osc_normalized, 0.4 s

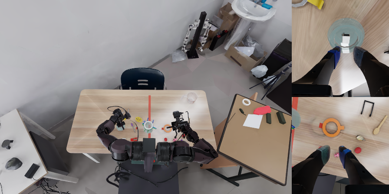R 259 -188 183, 41 10 -91, 25 -97 0, 14. L 298 243 57, -4 5 -100, -86 -51 1, 21. Camera -195 22 1337, 51 1 -86, 2 -100 0

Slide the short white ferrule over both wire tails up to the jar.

[0.000, 0.000, 0.000, 0.000, 0.000, 0.000, 0.68, 0.002, 0.009, -0.047, 0.003, -0.001, -0.001, 0.55]
